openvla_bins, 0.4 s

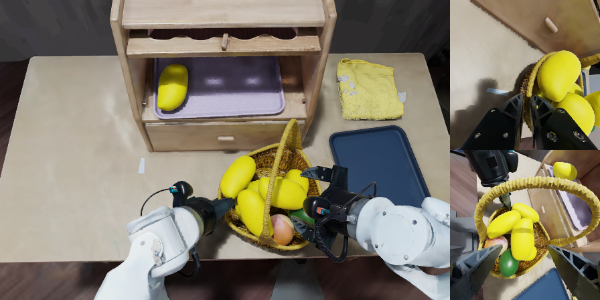R 151 93 696, -45 -6 89, 20 -98 3, 78. L -9 130 809, 40 -9 91, 80 -45 -40, 11. Camera 870, 1 -41 -91

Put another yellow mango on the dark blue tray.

126 130 137 129 129 127 247 128 128 128 128 128 128 0
